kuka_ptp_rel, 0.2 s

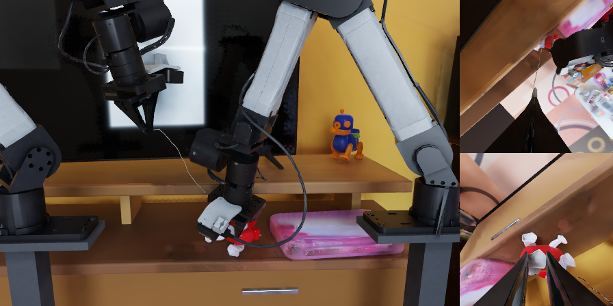R joints 64 120 52 -7 17 -85, 200 -8 -86, 37 9 -93, 49 83 27, 29. L joints -49 60 51 -62 -3 -8, 150 151 144, 26 -22 -94, -65 -76 -1, 0. Camera -516 31 232, 98 -5 -21, -5 -100 0

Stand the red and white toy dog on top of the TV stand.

R: PTP_REL {A1 0.39, A2 -0.47, A3 -0.10, A4 -0.70, A5 0.04, A6 1.08}
R: GRIP(0.0)
L: PTP_REL {A1 0.28, A2 -0.06, A3 -0.27, A4 0.22, A5 0.02, A6 0.35}
L: GRIP(0.0)
